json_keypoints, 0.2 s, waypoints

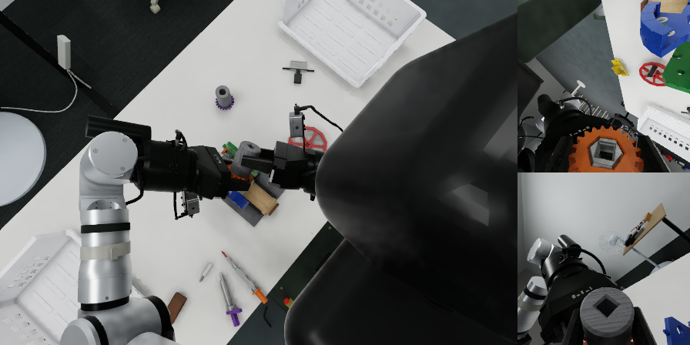R 282 -9 346, 89 46 7, 32 -51 -80, 44. L 280 30 323, -61 -54 -58, 78 -25 -58, 62. Camera 170 86 932, 13 -14 -98, -75 -66 0
{"right": {"points": [176.1, -64.4, 337.8, 272.1, 6.9, 371.3, 292.7, -25.4, 320.3]}, "left": {"points": [352.5, 94.7, 392.9, 311.7, 19.7, 299.3, 248.2, 39.7, 346.5]}}

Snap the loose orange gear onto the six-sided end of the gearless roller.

{"right": {"points": [176.2, -64.6, 337.8, 279.1, -4.2, 353.7, 285.6, -14.4, 337.7]}, "left": {"points": [352.4, 94.4, 393.2, 316.6, 17.9, 295.8, 243.0, 41.1, 350.6]}}
